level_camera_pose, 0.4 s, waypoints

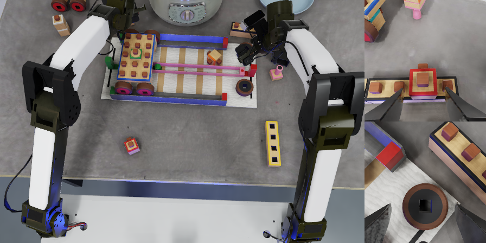R 198 766 528, -30 87 40, 80 0 60, 69. L -209 729 630, -25 71 66, 93 0 36, 43. Camera 795, -1 94 35, 100 1 0
R550691382470587540580500560069 L448682407475571566593500536043

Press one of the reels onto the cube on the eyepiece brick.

R549694384470587540581500559070 L447684410475571566593500536044
